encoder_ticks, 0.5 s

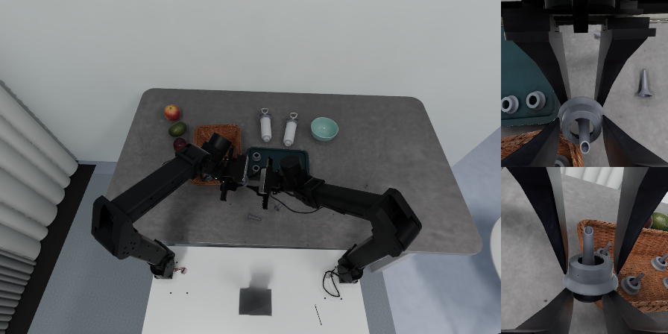R joints 42 87 44 14 -29 -36, 261 35 153, 24 88 -42, 95 -11 30, 21. L joints -36 82 69 -47 19 63, 258 57 177, 19 -53 -83, -94 13 -30, 31. Camera -185 22 953, 54 0 -84, 2 -100 1
2522,3033,2551,2208,1714,1640,21,1642,2977,2833,1513,2261,2766,31

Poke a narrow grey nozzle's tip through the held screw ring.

2522,3033,2551,2205,1718,1640,0,1642,2977,2833,1513,2261,2766,46
